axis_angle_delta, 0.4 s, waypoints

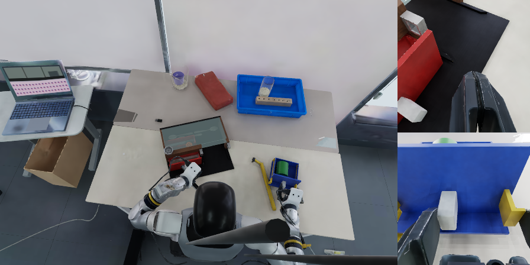R 215 -355 47, 91 -21 -37, -21 -98 2, 67. L 249 46 75, 61 -55 -57, -67 -74 0, 0. Camera -101 41 1093, 48 2 -88, 7 -100 1

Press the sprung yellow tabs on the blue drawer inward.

right position: -0.5 -3.2 -0.3; rotation: 0.07 -0.26 -0.96 7.0; gripper: 2.7
left position: 0.0 0.0 0.0
